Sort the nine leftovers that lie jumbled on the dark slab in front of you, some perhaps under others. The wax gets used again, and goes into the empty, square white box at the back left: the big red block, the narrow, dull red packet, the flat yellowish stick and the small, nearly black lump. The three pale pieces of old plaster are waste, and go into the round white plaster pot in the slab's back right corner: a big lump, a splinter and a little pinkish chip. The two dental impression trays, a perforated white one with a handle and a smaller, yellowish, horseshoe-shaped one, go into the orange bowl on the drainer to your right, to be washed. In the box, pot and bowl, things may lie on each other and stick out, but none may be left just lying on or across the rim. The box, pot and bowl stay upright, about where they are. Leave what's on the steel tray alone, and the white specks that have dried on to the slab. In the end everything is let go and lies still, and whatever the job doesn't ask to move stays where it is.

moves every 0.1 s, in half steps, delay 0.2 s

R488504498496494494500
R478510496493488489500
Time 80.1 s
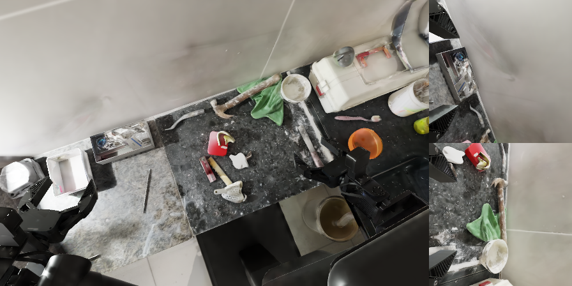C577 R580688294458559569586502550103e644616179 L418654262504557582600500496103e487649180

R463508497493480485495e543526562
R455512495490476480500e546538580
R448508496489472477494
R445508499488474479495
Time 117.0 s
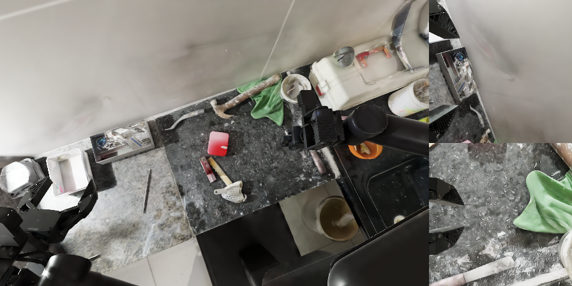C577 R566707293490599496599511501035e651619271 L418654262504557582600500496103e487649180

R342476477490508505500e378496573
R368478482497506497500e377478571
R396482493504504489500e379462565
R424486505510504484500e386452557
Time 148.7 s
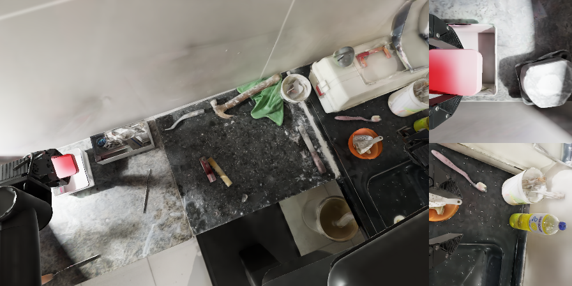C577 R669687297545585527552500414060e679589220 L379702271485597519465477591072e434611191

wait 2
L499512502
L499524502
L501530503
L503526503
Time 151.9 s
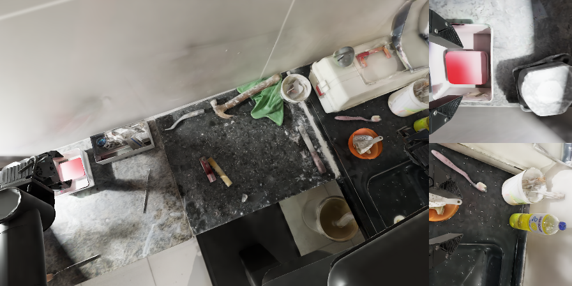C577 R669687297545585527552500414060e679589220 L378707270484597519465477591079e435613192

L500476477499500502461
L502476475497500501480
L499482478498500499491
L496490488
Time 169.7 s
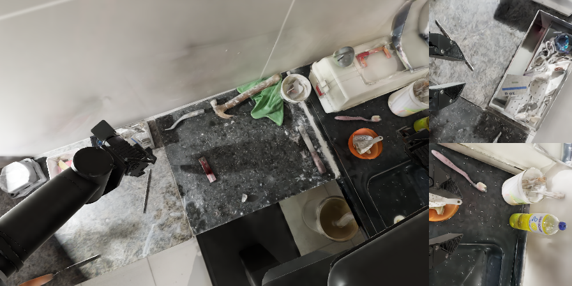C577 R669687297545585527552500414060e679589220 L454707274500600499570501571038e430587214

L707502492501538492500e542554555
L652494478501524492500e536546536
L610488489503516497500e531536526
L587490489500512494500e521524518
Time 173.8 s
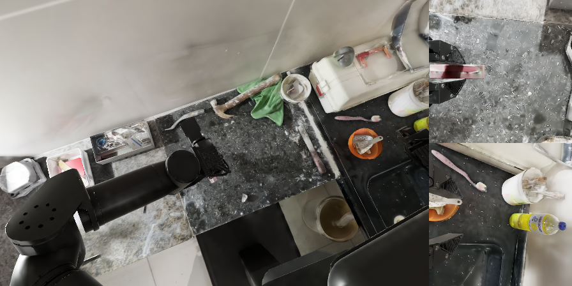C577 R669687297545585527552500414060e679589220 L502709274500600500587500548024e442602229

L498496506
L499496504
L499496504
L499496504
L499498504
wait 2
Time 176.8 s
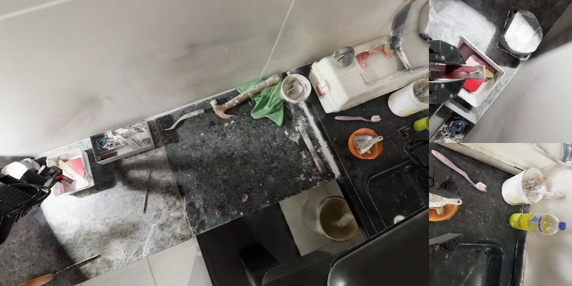C577 R669687297545585527552500414060e679589220 L381693263479594527551487585024e425578188

L498528506
L498530506
L498532506
L498534506
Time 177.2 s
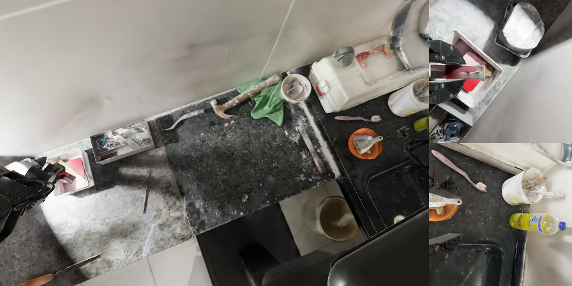C577 R669687297545585527552500414060e679589220 L380698266479594527551487585024e425579195

L497532508
L499530508
L501530504
L502532501
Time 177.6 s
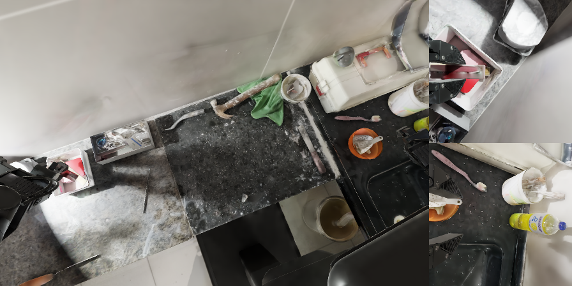C577 R669687297545585527552500414060e679589220 L379703268479594527551487585024e426582201

L503532497
L503522497
L503512497499500502514
L500504500499500502514
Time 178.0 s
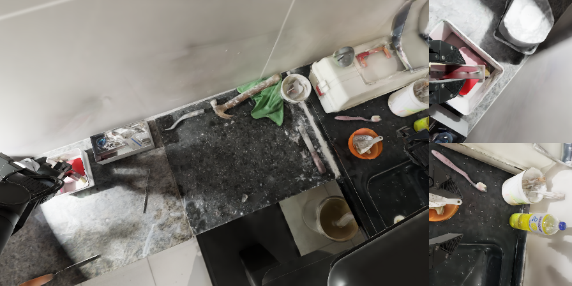C577 R669687297545585527552500414060e679589220 L379708268479594526551488585024e427585205

L504504499498500499512
L501502498500500500505
hold
hold
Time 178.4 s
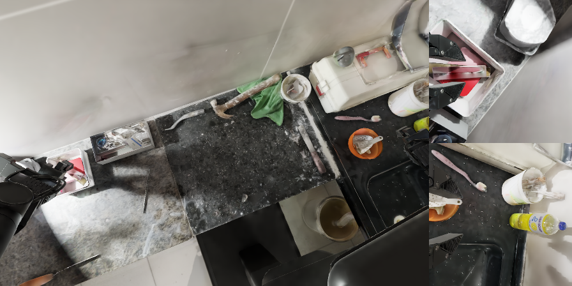C577 R669687297545585527552500414060e679589220 L379709268478594526551488585036e427585205

hold
hold
L499488496
L501476496
L498468499
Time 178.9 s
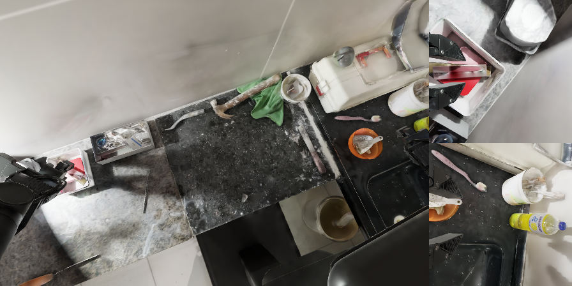C577 R669687297545585527552500414060e679589220 L379709268478594526551488585037e427585205

L497478501
L501482492500500500505
L506482483498500499505
L507478481
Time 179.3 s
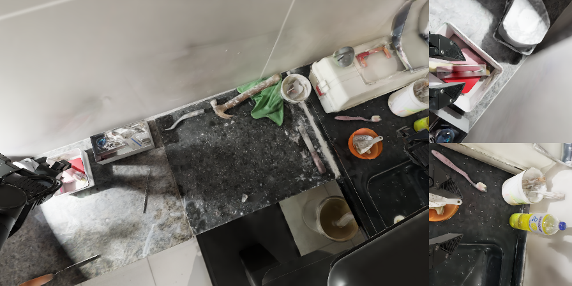C577 R669687297545585527552500414060e679589220 L379704268478594527551488585038e426582201

L506476483
L505480487
L500490494
hold
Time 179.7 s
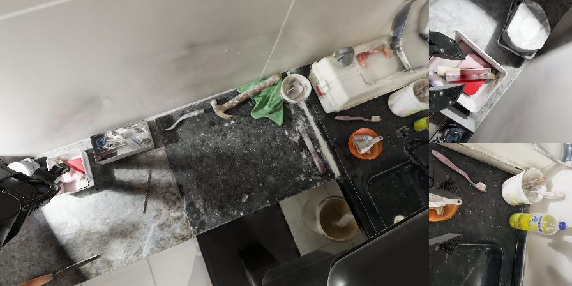C577 R669687297545585527552500414060e679589220 L381701264478594526551488585041e425580196

hold
hold
L509502503500504500500e500500500
L536506517498516499500e501500509
L573514533495530496500e503500522
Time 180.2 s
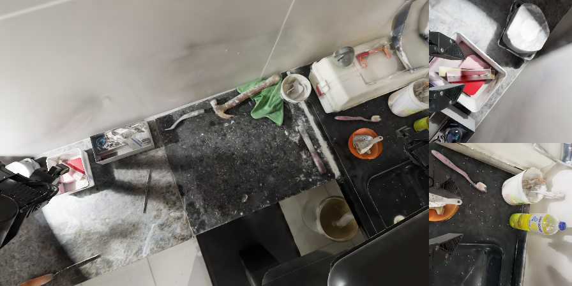C577 R669687297545585527552500414060e679589220 L381700264478594526551488585041e425579195

L612520549492544493500e503500539
L646526555488556491500e507502551
L677532551486568491500e510504561
L702534536485578488500e514508567
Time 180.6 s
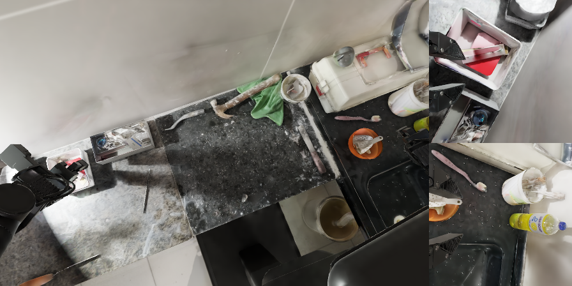C577 R669687297545585527552500414060e679589220 L397703270487596526570490571041e426579199

L718534515483586489500e519510573
L723532493483592489500e525514577
L723528470481596489500e530518581
L712524449482598491500e537522581
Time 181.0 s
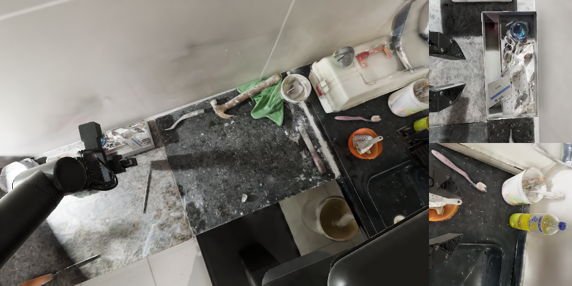C577 R669687297545585527552500414060e679589220 L437710275506599516597491521041e429581212

L699516438486600493500e543524581
L681510429487600495500e550528580
L662504433491596497500e556530575
L649498439497592497500e558532570
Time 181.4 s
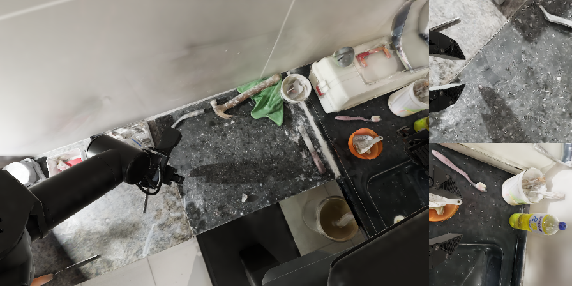C577 R669687297545585527552500414060e679589220 L476714264513599495587486453041e436585228

L635494449501588496500e561532562
L626490456504582495500e561532556
L620484469508574495500e562530548
L611480476511564493500e558528540
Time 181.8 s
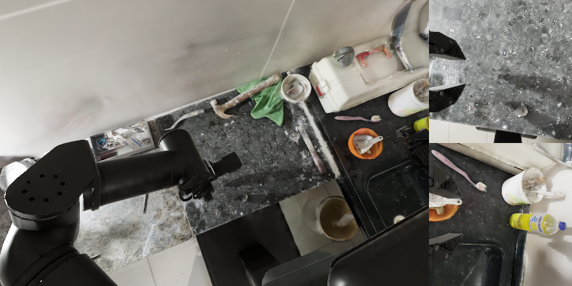C577 R669687297545585527552500414060e679589220 L503714253507599487540486410041e447591241

L604480482513554492500e554524534
L592480486513544492500e547520528
L579480488511536493500e541518521
L558482491508526495500e531514515
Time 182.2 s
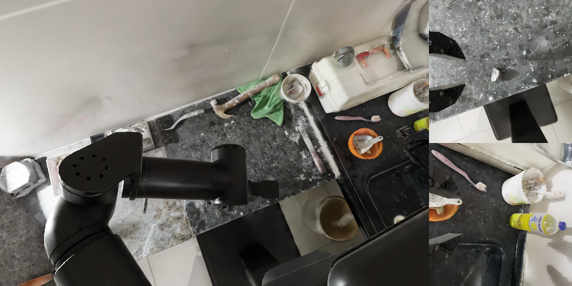C577 R669687297545585527552500414060e679589220 L523710250506600494498494400041e458596249

L539488493504514495500e518508509
L518496496e508504503
L507498498
L505498498
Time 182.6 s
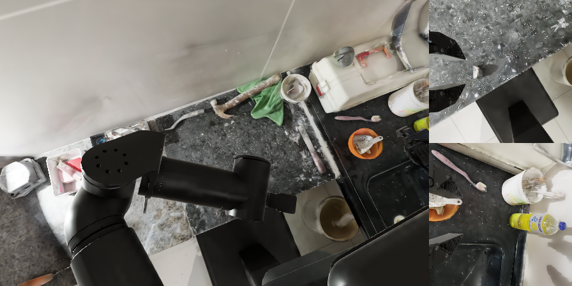C577 R669687297545585527552500414060e679589220 L532707249508600498482500402041e463598252

L504498499
L504500499
L504500499
hold
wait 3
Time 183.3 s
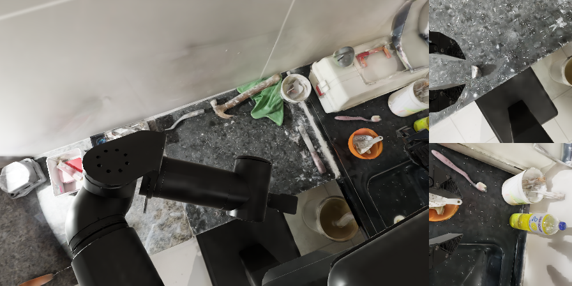C577 R669687297545585527552500414060e679589220 L533707249509600498482500402041e464599252

hold
L504510499500498500500
L509522499500494500500
L512528496500492500500
L508522495
L508522495497496501500
L508526496499494502500
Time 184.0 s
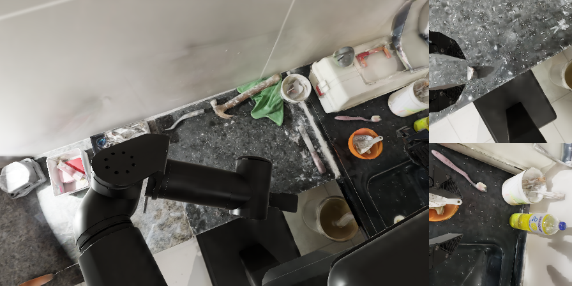C577 R669687297545585527552500414060e679589220 L535711249509600499486500401041e465602251

L508528496
L509528493498494499500
L506526496
L504528495
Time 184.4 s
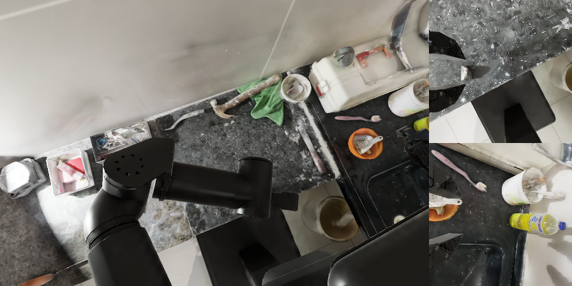C577 R669687297545585527552500414060e679589220 L537716249508600499489500401041e467607250

L499530496
L496524492e500520487
L496516494e498518489
L498510495
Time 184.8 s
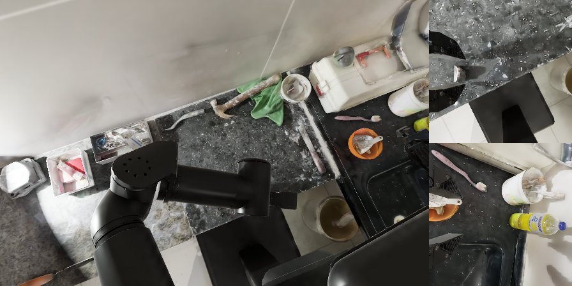C577 R669687297545585527552500414060e679589220 L538721249509600499490500400041e469610249

L496508499
L496506499
L495504496499498502460
L495502496499498502460
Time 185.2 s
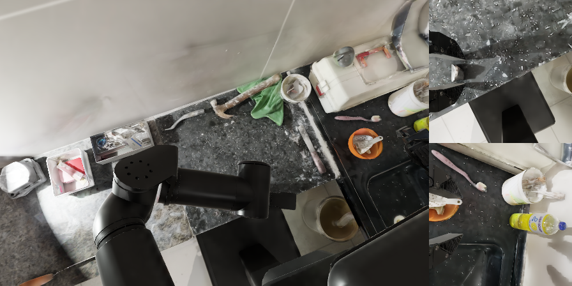C577 R669687297545585527552500414060e679589220 L538723249509600499490500400041e469612248

L496502499498500499470
L496502494498500499479
L492504497499500502479
L492504497499500502479
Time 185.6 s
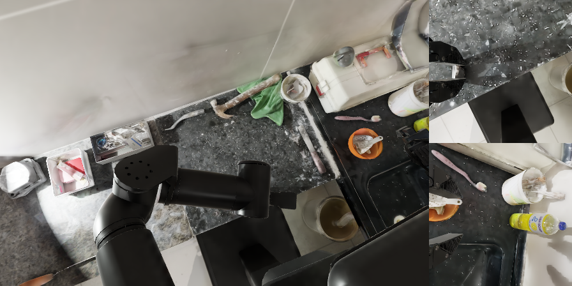C577 R669687297545585527552500414060e679589220 L538723249509600499491499400022e469612248

L494490498
L494478498
L501470503
L502468507
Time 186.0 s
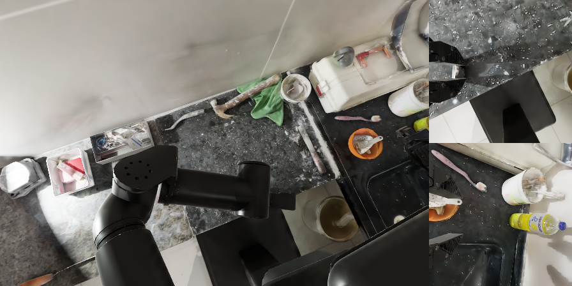C577 R669687297545585527552500414060e679589220 L537722248508600498491498400022e469612248

L502468507
L504466508
L504466508
L504468508
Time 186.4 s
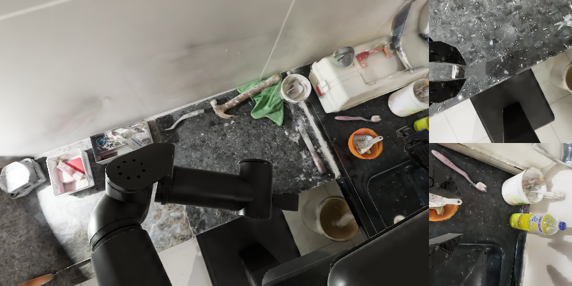C577 R669687297545585527552500414060e679589220 L537716248508600498491498400022e467610248

L502468507
L502472505
L502482505
L502492505
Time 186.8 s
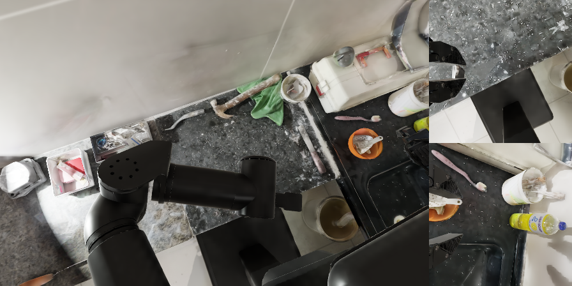C577 R669687297545585527552500414060e679589220 L537710248508600498491498400022e466608249

L501496504
L501498504
L501498504
L501498504
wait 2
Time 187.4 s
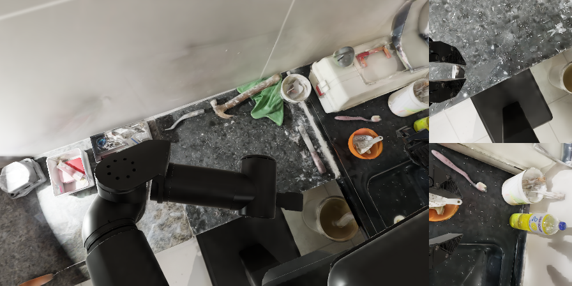C577 R669687297545585527552500414060e679589220 L537709248508600498491499400022e466607249

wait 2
L473506509499494504490e491494497
L399520534493476514490e460474488
L299532562486450527490e425446473
L219522584484428533490e400422453
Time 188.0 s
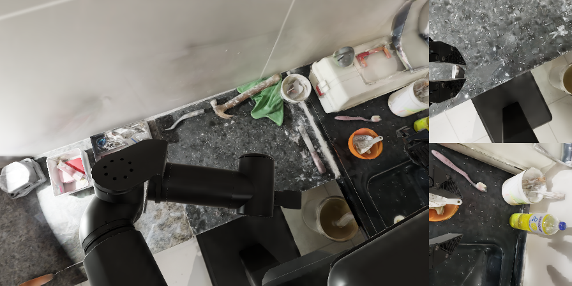C577 R669687297545585527552500414060e679589220 L533710250507600497495497400022e463605248

L174494585487412531490e388408432
L292484553496444518490e432442452
L297468538500440511490e436442441
L265448522501420503490e429432415
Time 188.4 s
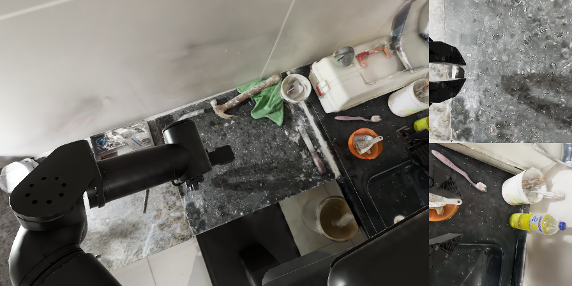C577 R669687297545585527552500414060e679589220 L482712263493599485542489410022e445592238

L305458523505442510490e449450435
L351454508508452503490e462462440
L365452496508450495490e465464432
L366458494510456502490e471470439
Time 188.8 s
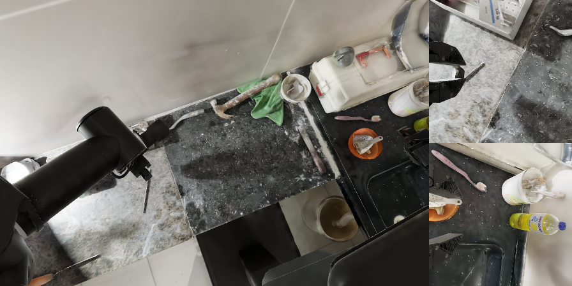C577 R669687297545585527552500414060e679589220 L446704267498599483575491435022e434582226

L448482496504482499490e488486474
L489494500
hold
hold
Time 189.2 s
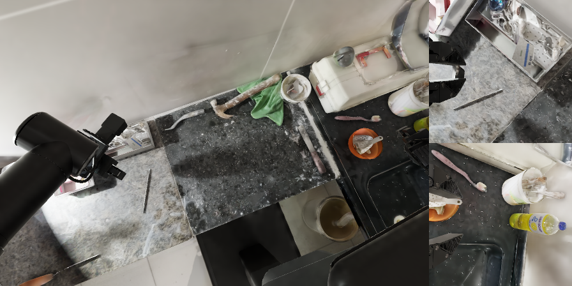C577 R669687297545585527552500414060e679589220 L428698266502599488588492453022e430577217

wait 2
L484506509504496501490e499506496
L444520533516486504490e495518485
L389530547530472506490e491532471
L335532534535462515490e491540461
